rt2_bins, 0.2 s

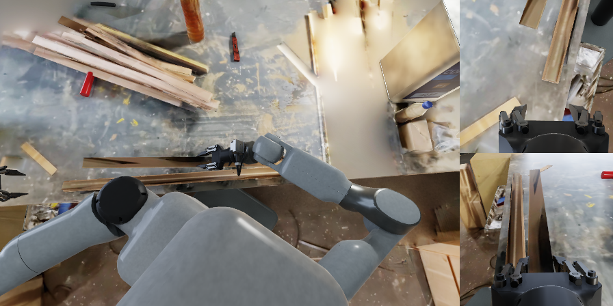R 205 223 103, -45 66 -59, 83 56 -1, 40. L -216 674 161, 17 -13 -98, -60 -80 0, 72. Camera 111 12 972, 21 14 -97, 56 -83 0

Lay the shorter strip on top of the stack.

0 121 130 125 128 128 128 255 128 128 128 128 128 128 49
